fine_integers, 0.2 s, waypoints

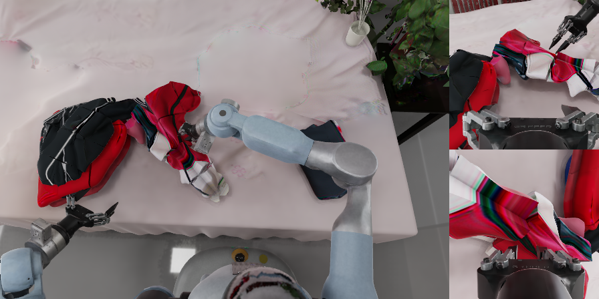R 536 231 139, 17 53 -83, 25 79 56, 32. L 296 444 216, 74 -32 -60, -39 -92 0, 104. Camera 122 59 1127, 35 1 -94, 4 -100 0
53639,23118,13930,4538,28841,8779,3171,29582,44434,21630,26050,-5299,13017,10360

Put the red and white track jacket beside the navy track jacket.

52786,20400,18862,4487,28718,8892,4634,29582,44434,21631,26050,-5299,13017,10360
